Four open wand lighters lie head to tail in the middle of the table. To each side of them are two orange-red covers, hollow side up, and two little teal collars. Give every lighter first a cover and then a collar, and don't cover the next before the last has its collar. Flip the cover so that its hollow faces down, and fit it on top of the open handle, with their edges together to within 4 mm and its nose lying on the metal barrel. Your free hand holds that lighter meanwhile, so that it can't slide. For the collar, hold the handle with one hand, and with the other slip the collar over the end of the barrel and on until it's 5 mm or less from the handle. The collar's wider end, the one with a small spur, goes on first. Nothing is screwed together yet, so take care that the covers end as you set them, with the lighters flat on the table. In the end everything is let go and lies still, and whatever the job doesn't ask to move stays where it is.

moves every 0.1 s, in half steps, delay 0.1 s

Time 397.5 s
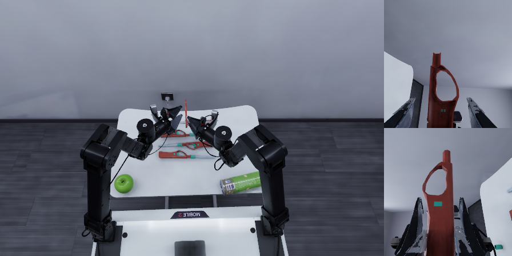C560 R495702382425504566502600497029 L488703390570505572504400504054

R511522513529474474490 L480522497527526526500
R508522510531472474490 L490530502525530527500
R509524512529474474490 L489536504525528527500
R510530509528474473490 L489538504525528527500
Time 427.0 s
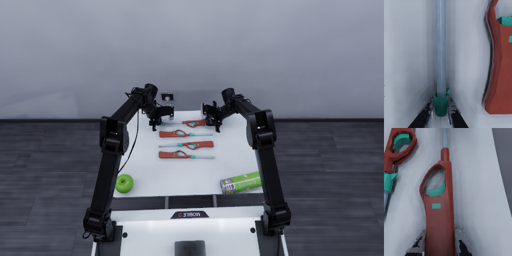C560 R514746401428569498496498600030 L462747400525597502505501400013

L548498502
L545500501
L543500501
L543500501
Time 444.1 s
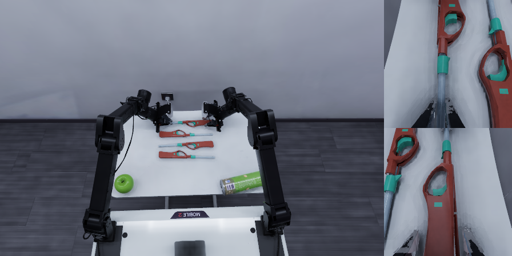C560 R514744401428569498497499600047 L474746401571571505507501400008

R501500502499500498469 L499504498
R501500502499500498469 L499504498
R500500500500500500482 L497504499
R499502498500500500487
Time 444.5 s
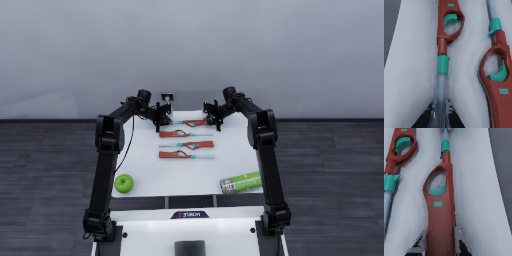C560 R515744401428569498497499600029 L474746401571571505507501400008

R499502498500500500487
R499502498500500500487
R500500500
R500500500
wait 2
R499498498
R500496500
R500498500499498498490
R499498503499496498490
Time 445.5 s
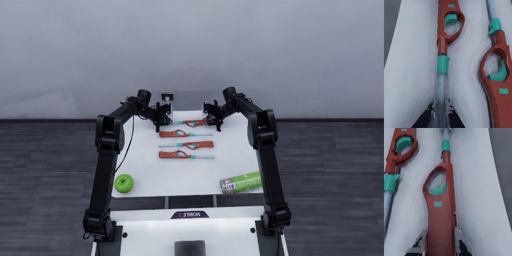C560 R515744401428569498497499600029 L474746401571570505507500400008

R497498503
R496500500
R496502500
R496502500
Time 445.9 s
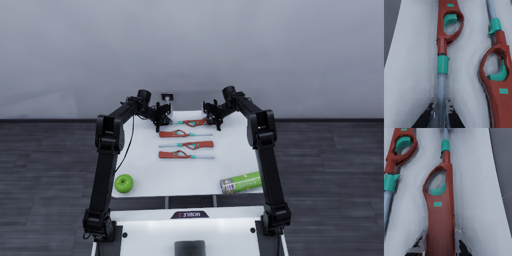C560 R514744401428570497496500600029 L474746401571570505507500400008

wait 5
R496500500
hold
hold
hold
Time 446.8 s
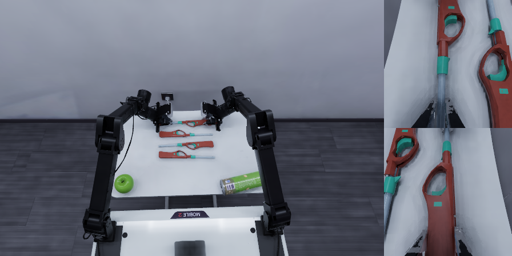C560 R514744401428569497495500600029 L474746401571570505507500400008

hold
R501500502500500500535
R501500502500500500535
R500500500500500500526
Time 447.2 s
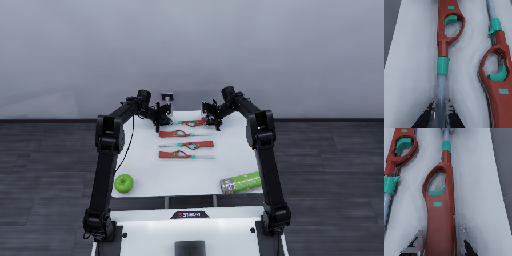C560 R514744401428570497495500600048 L474746401571570505507500400008

R500498500500500500507
hold
hold
hold
L500500500500500500528
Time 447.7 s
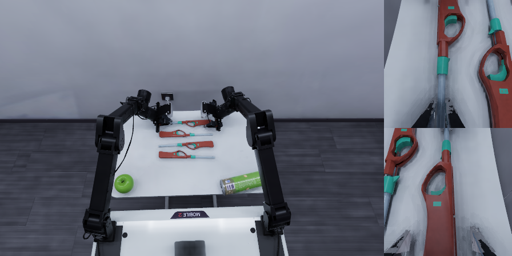C560 R514744401428570497495500600064 L474746401571570505507500400008

L500500500500500500528
L504494500501500497519
L506494504
L505496507
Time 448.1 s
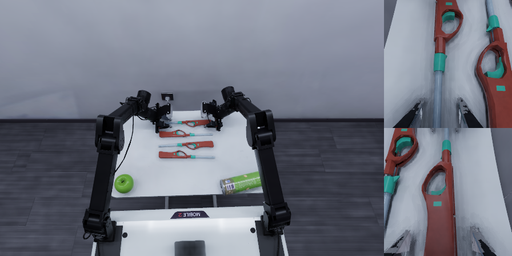C560 R514744401428570497495500600064 L474747400571571504507499400034

L505496507
L504496505
L504496505
L504494505
R501490502 L505486507
R501480502 L505478507
R502468499 L502460506
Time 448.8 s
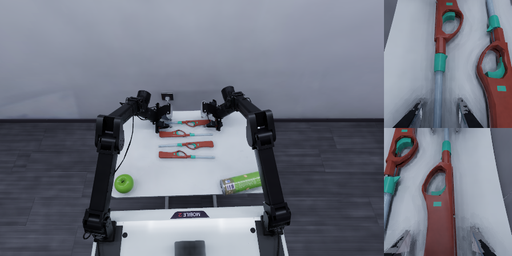C560 R514743401428570496495500600064 L474747400570571504507499400034

R502456499 L501442504
R515440488 L489418487
R527432475501500497500 L479396472504504494500
R539442462500500496522 L467404463506504493540
